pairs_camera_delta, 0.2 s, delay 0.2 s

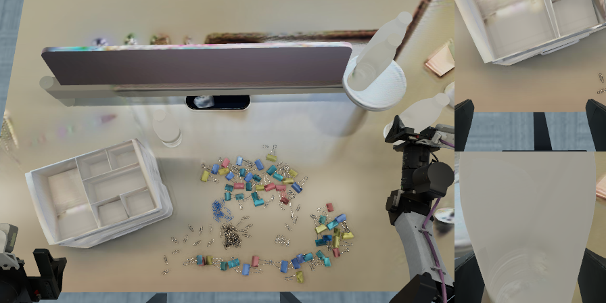R 486 -80 853, 20 -95 24, 98 20 -3, 65. L -358 207 608, 0 -45 89, 100 0 0, 87. Camera 1002, 1 -24 -97

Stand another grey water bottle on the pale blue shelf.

R: position x=-4 y=-8 z=-44 rotation rx=+4.4 ry=+0.9 rz=-1.2 grip=-23 | L: position x=+0 y=+0 z=+0 rotation rx=+0.0 ry=+0.0 rz=+0.0
